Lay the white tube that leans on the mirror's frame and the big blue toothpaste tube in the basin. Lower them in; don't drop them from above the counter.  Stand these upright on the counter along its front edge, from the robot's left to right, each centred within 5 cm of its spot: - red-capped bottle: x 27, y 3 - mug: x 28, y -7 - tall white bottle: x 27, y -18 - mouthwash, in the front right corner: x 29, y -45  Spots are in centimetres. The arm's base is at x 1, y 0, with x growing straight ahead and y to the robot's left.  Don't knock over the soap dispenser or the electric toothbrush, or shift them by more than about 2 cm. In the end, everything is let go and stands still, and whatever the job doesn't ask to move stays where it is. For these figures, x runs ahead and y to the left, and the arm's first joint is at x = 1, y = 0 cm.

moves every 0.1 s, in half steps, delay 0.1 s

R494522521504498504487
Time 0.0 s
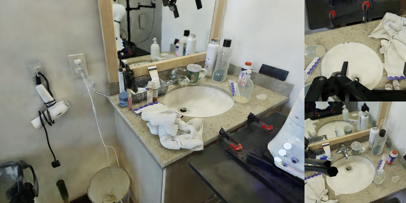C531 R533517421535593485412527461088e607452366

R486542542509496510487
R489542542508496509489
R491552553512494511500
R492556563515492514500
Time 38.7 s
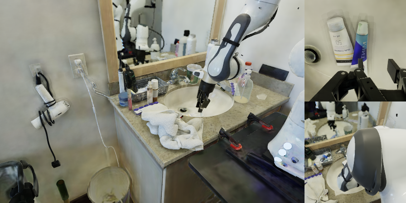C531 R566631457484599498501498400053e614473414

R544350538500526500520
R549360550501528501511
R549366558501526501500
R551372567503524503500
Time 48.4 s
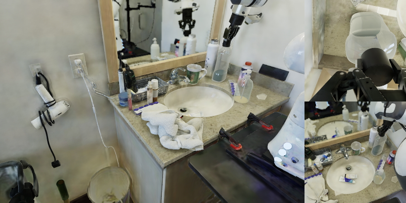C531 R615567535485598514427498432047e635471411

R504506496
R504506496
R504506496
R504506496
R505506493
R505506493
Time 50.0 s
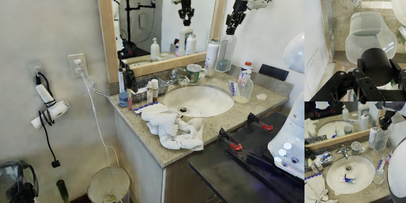C531 R616545531491598520413502450047e629462399

R500388404496554504490
R508392400496554504490
R519402398496554504490
R528412395496554504490
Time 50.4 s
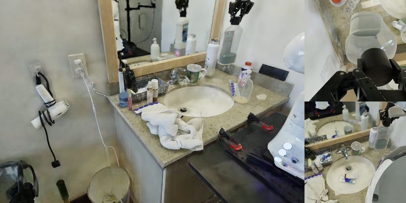C531 R617531521496598522403502476047e624456387

R539428396496552504490
R546442398497552505490
R533460417497538505490
R539470420497538505490
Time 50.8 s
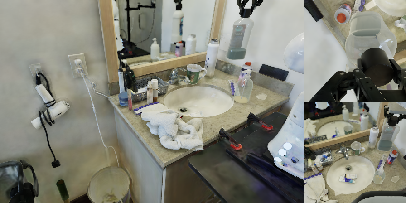C531 R625522511502598522400502501047e619452376

R543478419497540505490
R534482430497532505490
R541486429497534505490
R547492426497538505490
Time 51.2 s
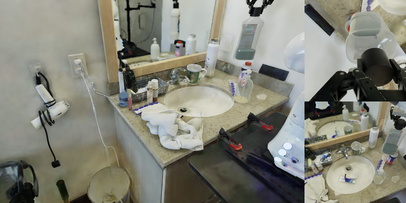C531 R633522503506598521402502518047e616451369

R538492434497532505490
R544500435498536504490
R549504435500540506490
R539504444500532506490
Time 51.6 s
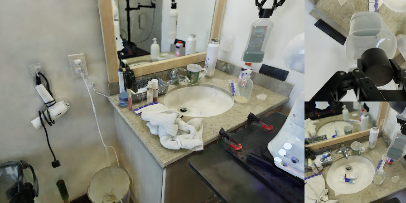C531 R642523495509598519407501537047e614451365

R546510446501534504490
R550514448503538503490
R541512459503532503490
R546518459501534501490
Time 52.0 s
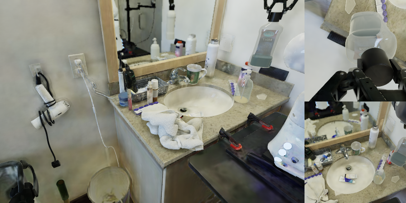C531 R651527489511598517415501553047e613451362

R553524461503538500490
R546520467503534500490
R550528469501536499490
R554534471501538499490
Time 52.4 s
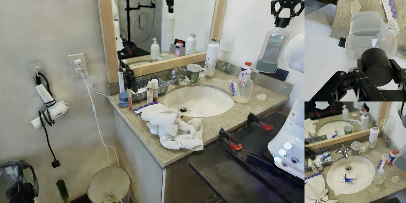C531 R658533484513598515426499567047e612451361

R545526476500532497490
R549536483500534497490
R552544489501538499490
R543538497501532499490
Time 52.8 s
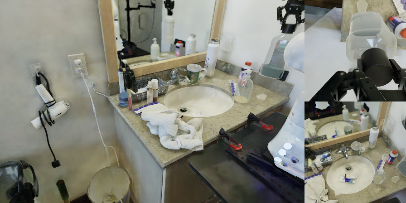C531 R666539480516598512440500580047e613451362

R540548500500532500490
R534552502500534500490
R525538504500526500490
R518538505500516500490
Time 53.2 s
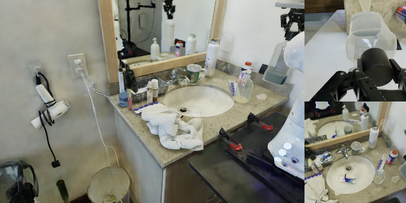C531 R672548479518598510454500589047e616451365

R512536508500506500490
R511534506
R508528506
R507524505
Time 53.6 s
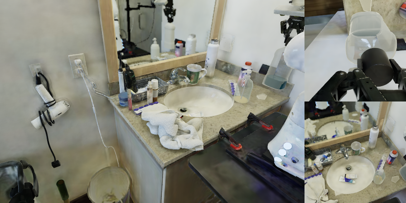C531 R673554479518598509456500590047e618451368

R504518504
R502514506
R502512506
R502512506
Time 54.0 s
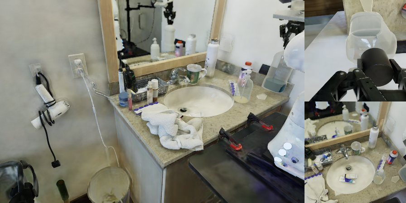C531 R674558479518598509456500590047e620451370

R502512506
R502510506
R502504506
R502498506
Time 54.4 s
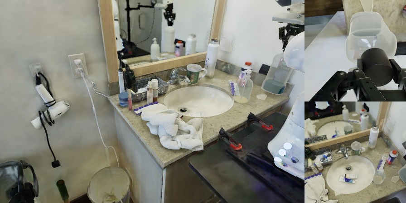C531 R674560479518598509456500590047e620451370

R502494506
R501492504
R501492504
R501492504
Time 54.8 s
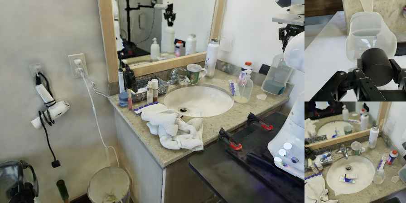C531 R674561479518598509456500590047e620451371

R501492504
R501492504
R501490504
R503492503
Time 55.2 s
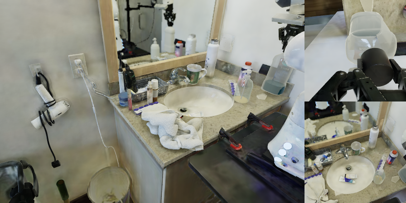C531 R674560480518598509456500590047e620451371

R501494501
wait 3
R508500503499498501490
R517502507499496501490
R522508510499492501490
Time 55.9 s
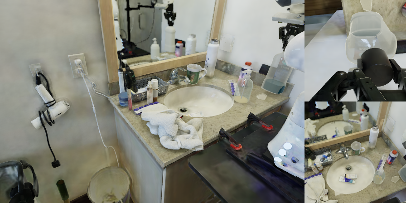C531 R675559480519598510456499590047e621451371

R526514514499488501490
R525522516499488501490
R525528516499488501490
R519532515499490501490
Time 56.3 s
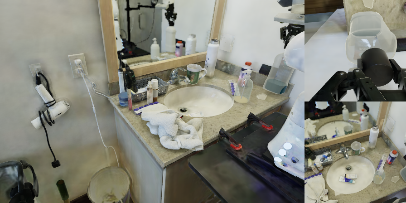C531 R677561481519598510454500589047e622451373

R513532512500492503490
R511530509501492501490
R509526508501494501490
R507526505500494500490
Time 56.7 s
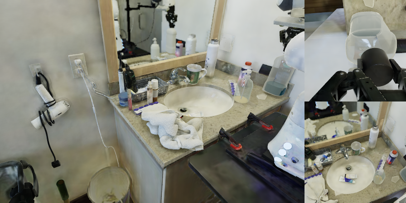C531 R678565482518598510453500588047e625452375

R507526502
R507522502
R505516503501496501540
R506512500501496501540
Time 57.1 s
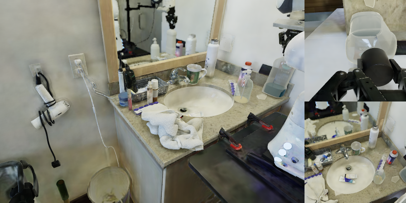C531 R679567482518598509452501588047e626452376

R506510500503496500540
R504510499500496500533
R503510497500496500525
R502512496499498501516
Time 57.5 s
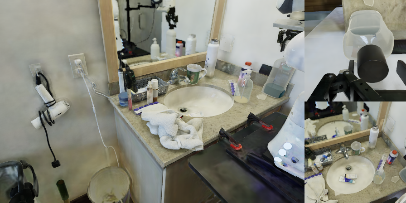C531 R679566483519598510452500588079e626452376

R502512496499498501508
R502512496
R502512496
R503512495
R502514493
R500514494
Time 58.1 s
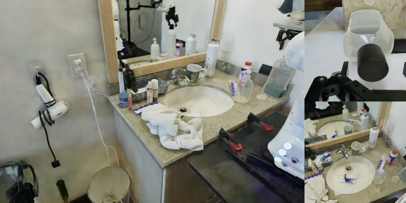C531 R679566483519598510452500588087e626452376

R499514496
R499514496
R499514496
R499514496
R497512497
R497510497
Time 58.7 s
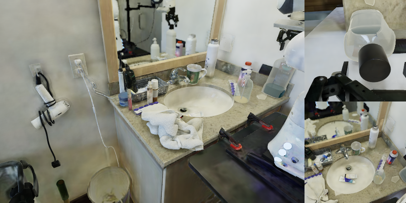C531 R680567483518598510452500588087e627452377

R496506498
R497502500
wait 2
R490470498
R483440496
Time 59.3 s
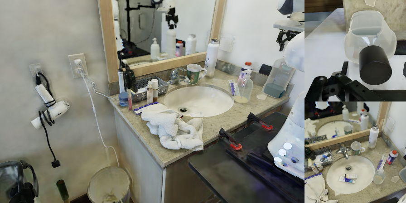C531 R679568483518598509452500588087e626452376

R460408506500494500488
R437382513498490504488
R418400528495488507490
R411426539494484508500
